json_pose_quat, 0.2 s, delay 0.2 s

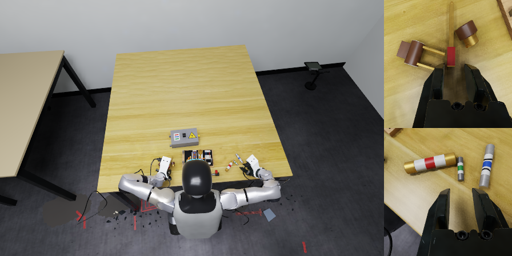R 238 -280 38, 58 51 -63, 65 -76 -1, 25. L 239 165 20, 60 -17 -78, -33 -94 -4, 24. Camera -199 20 1181, 53 -1 -85, -3 -100 -1
{"right": {"position": [0.238, -0.280, 0.038], "rotation": [0.154, -0.849, -0.311, -0.399], "gripper": 0.025}, "left": {"position": [0.239, 0.165, 0.020], "rotation": [0.035, 0.929, -0.165, 0.328], "gripper": 0.024}}

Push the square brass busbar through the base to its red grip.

{"right": {"rotation": [0.154, -0.849, -0.311, -0.398], "gripper": 0.026}, "left": {"position": [0.250, 0.166, 0.012], "rotation": [0.028, 0.928, -0.163, 0.333]}}
